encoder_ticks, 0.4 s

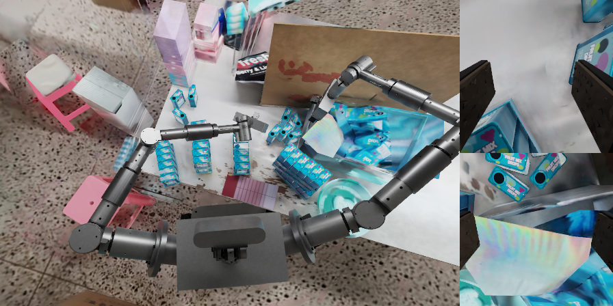R joints 2 23 -8 -95 112 66 -19, 479 -427 287, 3 5 -100, 80 -60 0, 78. L joints -2 105 -4 -52 -76 50 -59, 509 -173 132, 29 -31 -91, -52 -84 12, 53. Camera -4 -3 1340, 29 -2 -96, -8 -100 0
2074,2307,1957,973,3318,2799,1833,78,2026,3248,2007,1454,1179,2612,1382,53

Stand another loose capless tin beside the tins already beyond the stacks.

2075,2307,1959,975,3317,2799,1831,78,1989,3346,2036,1472,1247,2594,1419,53
